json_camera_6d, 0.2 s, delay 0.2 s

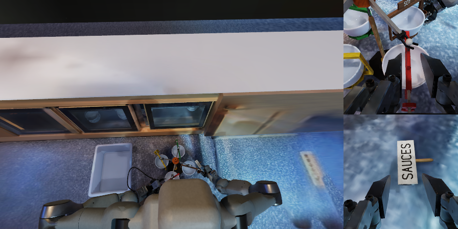R 259 467 1446, -39 -17 91, 84 -46 27, 41. L -43 468 1149, 70 -10 71, 53 74 -42, 23. Camera 1508, 1 -50 -87
{"right": {"position": [0.259, 0.467, 1.446], "rotation": [-0.375, -0.870, -0.322, 0.842, -0.465, 0.275], "gripper": 0.041}, "left": {"position": [-0.043, 0.468, 1.149], "rotation": [0.483, -0.668, -0.566, 0.530, 0.737, -0.419], "gripper": 0.023}}

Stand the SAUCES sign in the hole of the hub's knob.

{"right": {"position": [0.255, 0.465, 1.459], "rotation": [-0.375, -0.869, -0.322, 0.842, -0.465, 0.273], "gripper": 0.039}, "left": {"position": [-0.043, 0.468, 1.148], "rotation": [0.483, -0.668, -0.566, 0.530, 0.738, -0.419], "gripper": 0.024}}
